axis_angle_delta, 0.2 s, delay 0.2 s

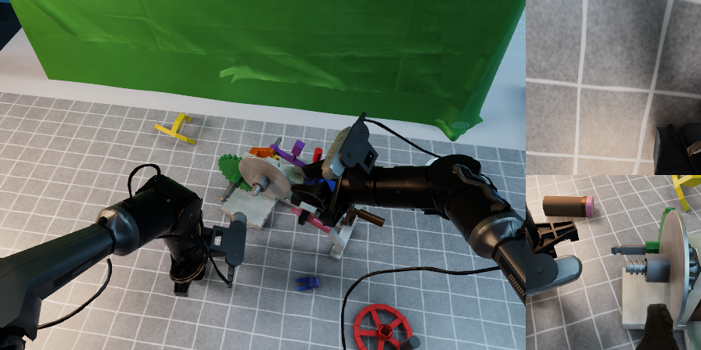R 441 -20 162, 28 82 -50, 95 -32 0, 35. L 323 151 19, -1 1 -100, -100 -9 1, 25. Camera 93 -7 661, 57 9 -82, 16 -99 0

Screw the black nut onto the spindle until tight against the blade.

right position: 0.0 0.0 0.0; rotation: 0.57 0.23 0.79 0.1; gripper: 3.4
left position: 0.2 -7.2 1.7; rotation: -0.46 -0.11 0.88 31.9; gripper: 1.9
